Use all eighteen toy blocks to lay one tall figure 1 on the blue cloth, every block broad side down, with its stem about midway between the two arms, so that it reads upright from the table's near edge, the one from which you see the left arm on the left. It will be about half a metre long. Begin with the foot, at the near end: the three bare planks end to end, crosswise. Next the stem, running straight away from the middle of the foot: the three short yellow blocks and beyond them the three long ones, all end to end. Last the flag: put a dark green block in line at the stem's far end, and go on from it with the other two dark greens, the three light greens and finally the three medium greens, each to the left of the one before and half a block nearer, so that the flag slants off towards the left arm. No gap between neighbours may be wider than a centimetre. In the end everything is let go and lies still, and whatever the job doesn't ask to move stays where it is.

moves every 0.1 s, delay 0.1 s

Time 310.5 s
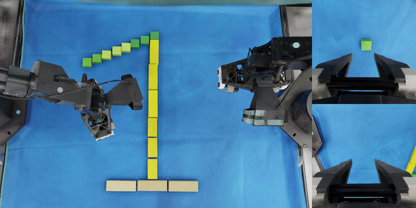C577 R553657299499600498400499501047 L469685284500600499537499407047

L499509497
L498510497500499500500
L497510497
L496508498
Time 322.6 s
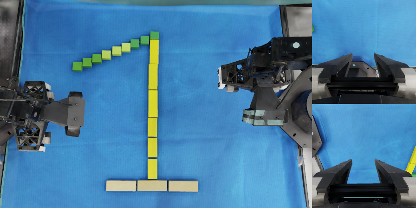C577 R553657299499600498400499501047 L440664275498600501503501400047

hold
hold
hold
hold
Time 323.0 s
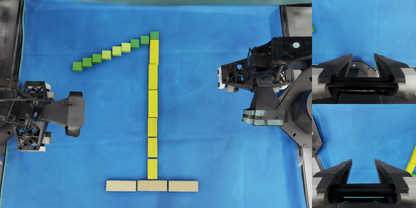C577 R553657299499600498400499501047 L441664275499600501503501400047

hold
hold
hold
hold
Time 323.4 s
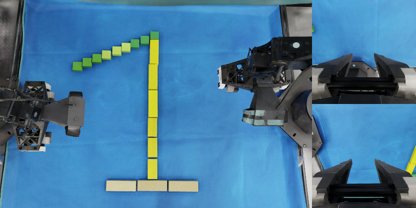C577 R553657299499600498400499501047 L441664275499600501503501400047

hold
hold
hold
hold
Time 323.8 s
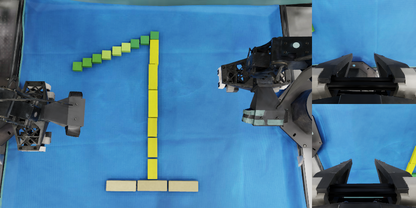C577 R553657299499600498400499501047 L441664275499600501503501400047

done
